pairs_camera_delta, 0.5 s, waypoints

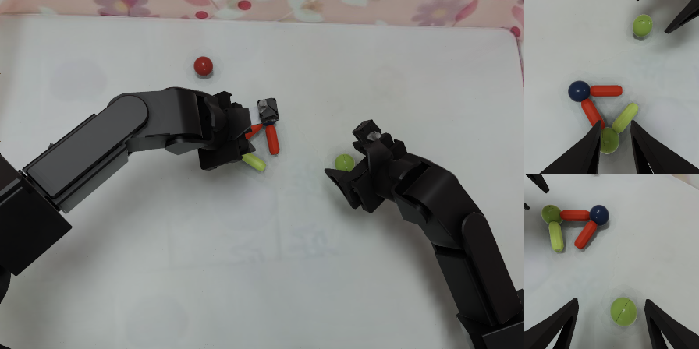R 135 -23 762, -54 -31 78, 72 -66 24, 65. L -24 -54 743, 50 9 86, 18 96 -20, 29. Camera 790, 7 -24 -97

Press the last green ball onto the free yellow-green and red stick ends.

R: position x=+20 y=+29 z=-14 rotation rx=-1.4 ry=+5.2 rz=+18.9 grip=+1 | L: position x=-8 y=-1 z=+4 rotation rx=-1.7 ry=+1.3 rz=+19.0 grip=+1
